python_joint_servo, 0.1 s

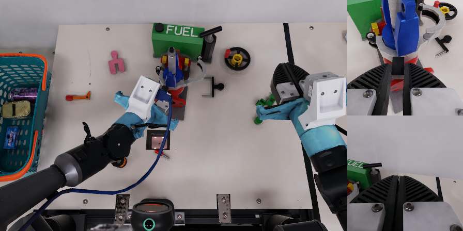R joints 6 53 -31 -43 0 40, 339 -242 253, 95 13 -29, 15 -99 6, 0. L joints -45 93 -44 -63 -14 52, 346 21 102, 70 -38 -60, -47 -88 1, 16. Camera 106 -15 709, 28 1 -96, 0 -100 -1
right.servo_j([0.110, 0.928, -0.548, -0.745, -0.005, 0.690])
right.gripper.move(0.000)
left.servo_j([-0.789, 1.625, -0.768, -1.096, -0.248, 0.914])
left.gripper.move(0.016)

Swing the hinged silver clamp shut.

right.servo_j([0.085, 1.049, -0.568, -0.374, -0.193, 0.179])
left.gripper.move(0.000)
